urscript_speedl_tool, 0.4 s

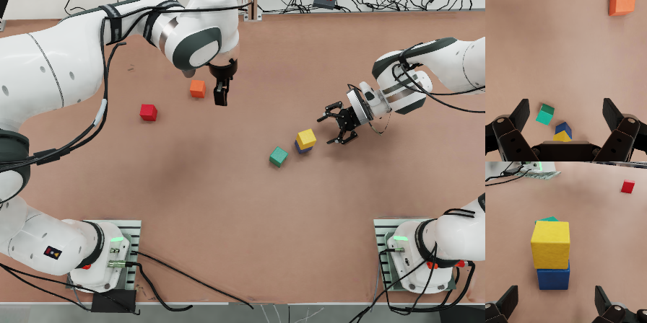R 261 971 446, -81 53 -24, -31 -4 95, 88. L -68 749 479, 0 100 0, 18 0 98, 88. Camera 1036, -3 94 33, 100 3 0

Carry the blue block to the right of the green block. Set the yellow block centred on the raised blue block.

speedl(in_tool([0.000, 0.000, 0.001, 0.00, -0.01, 0.00]), a=5) # right
rq_move(0) # right
speedl(in_tool([0.000, 0.000, 0.000, 0.00, 0.00, 0.00]), a=5) # left
rq_move(1) # left
